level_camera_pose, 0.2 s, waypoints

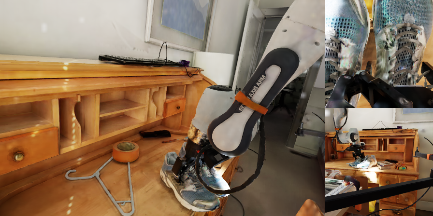R 125 397 578, -12 98 15, -77 0 -63, 83. Camera 456, 3 26 97, 99 -10 0
R531599394488598515423500437083

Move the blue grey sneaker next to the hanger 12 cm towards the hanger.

R531600395487598515424500435083
